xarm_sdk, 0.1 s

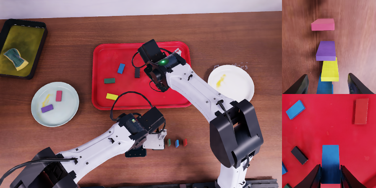R 405 -54 102, 36 -4 -93, -73 -64 -26, 19. L 168 38 55, 3 -3 -100, -100 -1 -3, 46. Camera 27 28 902, 36 -1 -93, -4 -100 0
right.set_servo_cartesian([404.6, -53.8, 102.3, -164.7, -15.0, -53.0])
right.set_gripper_position(171)
left.set_servo_cartesian([168.2, 37.8, 55.2, -178.6, -1.6, -89.6])
left.set_gripper_position(406)

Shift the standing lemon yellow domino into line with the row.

right.set_servo_cartesian([404.5, -53.7, 102.3, -164.7, -15.0, -52.9])
right.set_gripper_position(111)
left.set_servo_cartesian([167.4, 38.6, 45.3, -179.5, -0.5, -89.6])
